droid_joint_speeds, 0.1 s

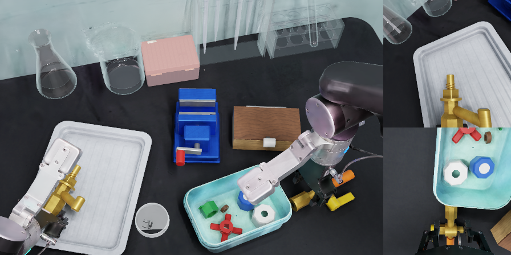R joints 89 42 -112 -88 11 26 63, 430 -197 65, 0 -1 -100, 94 34 0, 42. L joints -60 60 91 -99 -69 34 19, 470 259 30, 57 -10 -82, -53 -80 -28, 35. Camera 98 59 852, 52 -8 -85, -15 -99 0

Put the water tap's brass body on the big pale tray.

[0.00, 0.00, 0.00, 0.00, 0.00, 0.00, 0.00, 0.40, 0.00, 0.00, 0.00, 0.00, 0.00, 0.00, 0.00, 0.66]
